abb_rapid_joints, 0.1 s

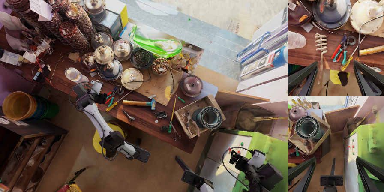R joints -12 76 98 -83 -6 -11, 275 -283 303, 48 0 -87, 0 -100 0, 98. L joints 61 120 116 -72 18 50, 269 614 158, 39 4 -92, 15 -99 2, 85. Camera 234 277 1196, 14 6 -99, 41 -91 0
T_ROB_R: MoveAbsJ [-12.2,76.4,97.6,-82.9,-5.7,-10.6], vmax, fine, tool0;
T_ROB_R: g_MoveTo 98.2;
T_ROB_L: MoveAbsJ [60.7,119.9,115.8,-71.9,18.4,49.5], vmax, fine, tool0;
T_ROB_L: g_MoveTo 85.0;

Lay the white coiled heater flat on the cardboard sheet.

T_ROB_L: MoveAbsJ [62.8,128.8,127.1,-73.6,20.0,51.5], vmax, fine, tool0;
T_ROB_L: g_MoveTo 82.5;
